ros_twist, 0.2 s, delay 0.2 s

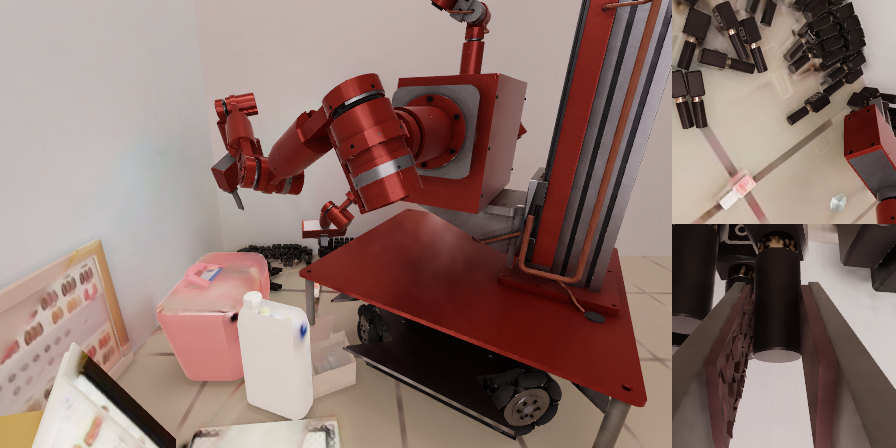R 572 -229 83, 51 -51 -70, 71 71 0, 15. L 610 80 339, 27 -43 -86, 7 -88 47, 94. Camera -204 735 611, 55 -76 -34, -81 -59 0

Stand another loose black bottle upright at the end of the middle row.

right_twist: {linear: {x: -0.034, y: -0.015, z: -0.001}, angular: {x: 0.01, y: 0.01, z: 0.00}}
right_gripper: {position: 0.000}
left_twist: {linear: {x: 0.000, y: 0.000, z: 0.000}, angular: {x: 0.00, y: 0.00, z: 0.00}}
left_gripper: {position: 0.094}
